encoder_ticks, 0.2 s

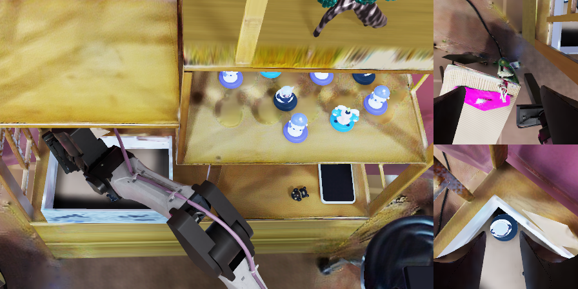R joints 49 127 94 -4 7 5, 405 198 82, 62 51 -60, 64 -77 1, 39. L joints 35 99 124 -93 17 33, 280 391 308, 45 -4 -89, -3 -100 3, 87. Camera -110 -6 1166, 43 -10 -90, -3 -100 9
2600,3491,3116,2002,2133,2103,39,2450,3177,3459,986,2241,2427,87

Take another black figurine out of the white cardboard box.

2627,3446,3127,1949,2233,2193,38,2450,3177,3459,986,2241,2427,87
